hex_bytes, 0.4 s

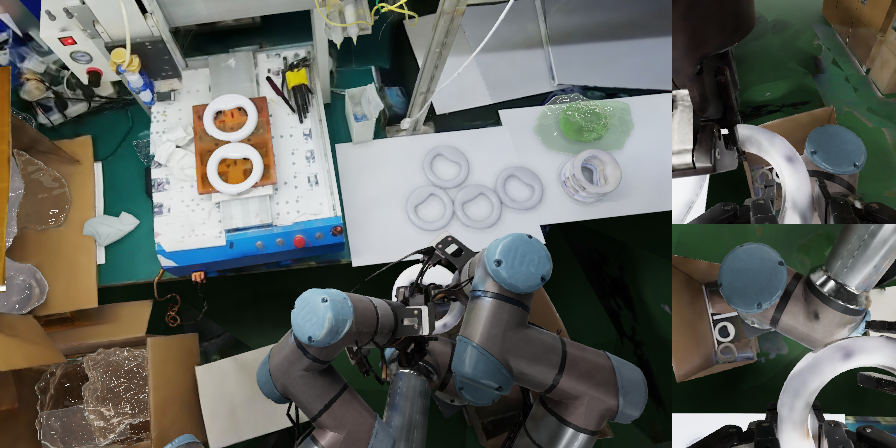R 228 848 105, 0 100 0, -99 0 -13, 28. L 171 841 43, 64 77 -1, -1 0 -100, 34. Camera 1220, 0 96 28, 100 0 0

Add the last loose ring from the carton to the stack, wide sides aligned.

8008037FC800800800FFF8388097217FE7F87FE5F3
